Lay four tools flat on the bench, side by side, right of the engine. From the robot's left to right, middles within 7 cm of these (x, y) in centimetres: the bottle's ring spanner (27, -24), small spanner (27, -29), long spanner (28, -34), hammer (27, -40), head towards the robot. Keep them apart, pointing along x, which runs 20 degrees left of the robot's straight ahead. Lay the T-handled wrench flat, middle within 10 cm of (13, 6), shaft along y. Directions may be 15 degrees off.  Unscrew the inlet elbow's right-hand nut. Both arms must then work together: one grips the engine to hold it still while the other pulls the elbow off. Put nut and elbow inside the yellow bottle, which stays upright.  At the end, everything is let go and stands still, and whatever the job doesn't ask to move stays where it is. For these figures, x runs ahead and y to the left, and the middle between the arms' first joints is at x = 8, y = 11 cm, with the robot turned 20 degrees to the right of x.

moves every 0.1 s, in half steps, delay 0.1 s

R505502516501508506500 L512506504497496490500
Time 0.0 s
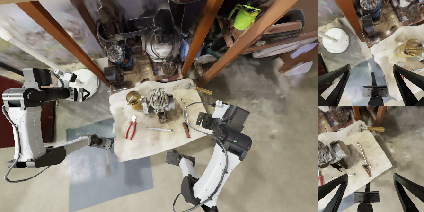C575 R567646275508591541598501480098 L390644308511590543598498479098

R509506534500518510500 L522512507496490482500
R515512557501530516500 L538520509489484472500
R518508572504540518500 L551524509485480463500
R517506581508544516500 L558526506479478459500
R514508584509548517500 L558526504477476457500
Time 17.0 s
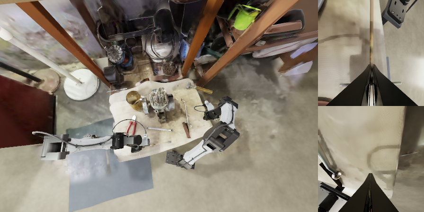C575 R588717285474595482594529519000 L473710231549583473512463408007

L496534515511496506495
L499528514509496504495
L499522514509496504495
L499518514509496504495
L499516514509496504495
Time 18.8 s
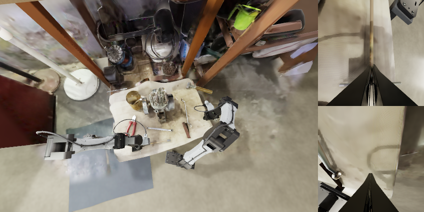C575 R588717285474595482594529519000 L473715233547586478515468406009

R500472530501536496540 L492474501500500500514
R500466543502546494540 L484446505
R502466550505550494532 L470424500506508499500
R500468550505550496510 L473406492512516491500
R499474544506546499505 L474416491513520490500
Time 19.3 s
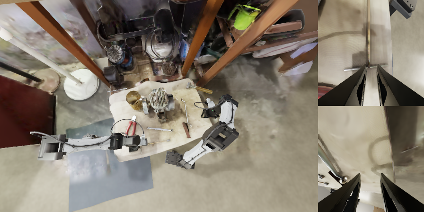C575 R588714289475596486597525500045 L466710232542588478514470406025

R496476545504544501500 L462432487516522495500
R496478545504544501500 L449444481518524499500
R496480545506542502500 L449448481520524497500
R496484545505542504500 L447450484520522497500
R496486548505544504500 L439458484520522500500
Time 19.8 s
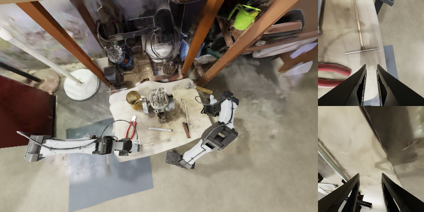C575 R588711294475597493595523478047 L455699228537591479499478402025

R498486552505542504500 L438460486520520500500
R494492551504542505500 L435462486519520502500
R496496552504544505500 L433464486519518502500
R492502550501542506500 L434464485517518501500
R494506554501544506500 L434462488516518499500
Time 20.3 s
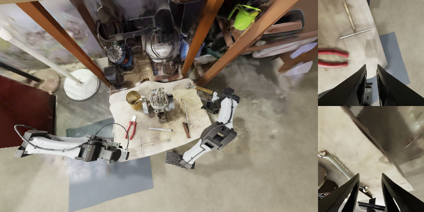C575 R587706301476597501588522458047 L438694223528595484482489402025

R495508556502544507500 L433462492514518501500
R496512555501542508500 L436466494513516500500
R495512559501548508500 L439466504511516498500
R493510568500552507500 L436468512512516497500
R493512572501558506500 L462474511508508496500
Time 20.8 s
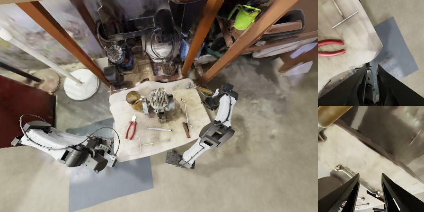C575 R587704309478597509576522438047 L422690221521597488464496407025

R493512575501560506500 L488480509505500494500
R494514571500562507500 L501484508504494495500
R498516569499562504500 L500488507502494497500
R500520566499562504500 L500488507
R502520564498562503500 L501488506
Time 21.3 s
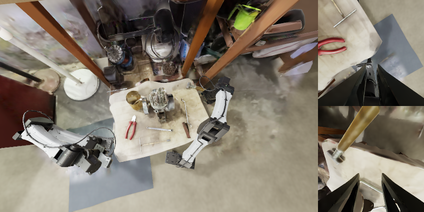C575 R584703322483597518552525418047 L419688221523597490460499408025

R505522559499562502500 L500490503
R508524556497564500500 L500494503
R507524550499564502500
R508526549499564502500
R509526547499562502500
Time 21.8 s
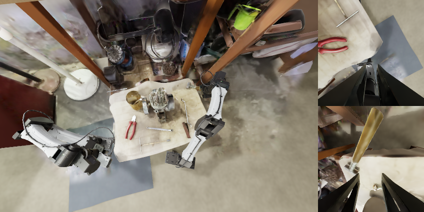C575 R582702333490596525522527406048 L419686222524597490462500407025

R510528546502560501500
R510530530499546502500
R511530526499544502500
R512528527500540500500
R511530526500540500500
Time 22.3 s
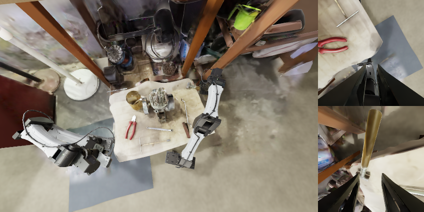C575 R582702339497596529497529404048 L419686222524597490462500407025

R509530522500530500500
R510532520499528502500
R511534521500526500500
R511538521499526502500
R508538519499524502500
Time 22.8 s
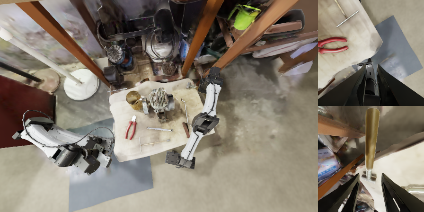C575 R582703342502595531480531407048 L419686222524597490462500407025

R509536514499518502500
R510532507497512500500
R511530506498510499500
R509530504496508499500
R507532500493506500500
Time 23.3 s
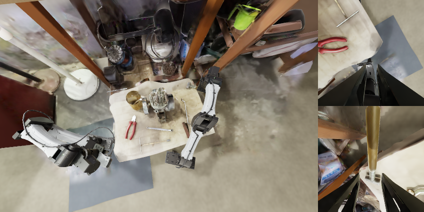C575 R582704344503594533473533409048 L419686222524597490462500407025

R507532498493506500500
R506526502
R504516501
R503508502
R502502504
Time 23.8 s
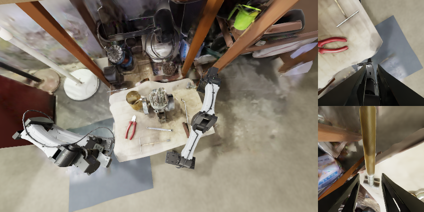C575 R582708344504595530471530409048 L419686222524597490462500407025

R502496504
R500494503
hold
hold
hold
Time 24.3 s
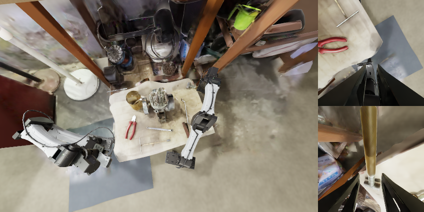C575 R583708344505595530471530409048 L419686222524597490462500407025

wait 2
R501516506
R503530510
R503540512500498500500
R501538508
R501532506500498500490
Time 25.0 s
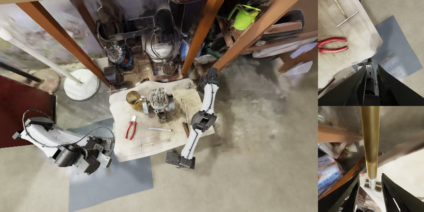C575 R583711346505595531471531410048 L419686222524597490462500407025

R500530503497498500490
R498536496494498501494
R498540496494498501500
R500530497
R498532496
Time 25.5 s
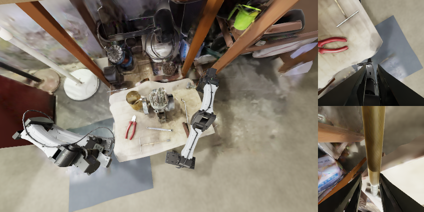C575 R584714348506594533471533410039 L419686222524597490462500407025

R498536493494498501500
R498536493493498502500
R496538489492498501500
R496532489492498501500
R496522492494498501500
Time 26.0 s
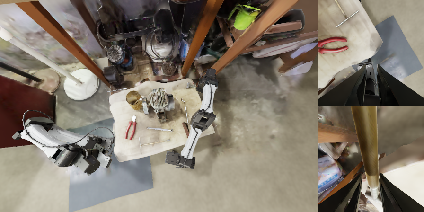C575 R584716349506594533471533410039 L419686222524597490462500407025

R498518493494498501462
R499520492494498501462
R499516494496498502473
R498516493496498502473
R499516494496498502473
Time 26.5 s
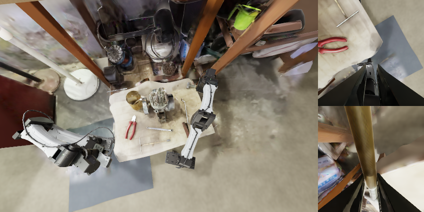C575 R584716348506594532471533410028 L419686222524597490462500407025

R498516493
R499516494
R499514494
R499514494
R499514494
R498514496
R498514493
R499514494
R493506490499500502490
R488500483
R482500474
